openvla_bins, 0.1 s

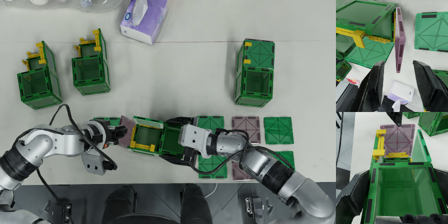R -2 66 788, -89 -7 45, 19 -96 22, 81. L -123 42 784, 38 -8 92, -92 -11 37, 36. Camera 860, 0 -24 -97

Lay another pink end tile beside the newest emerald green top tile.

128 128 129 127 128 128 197 129 129 132 127 130 128 106
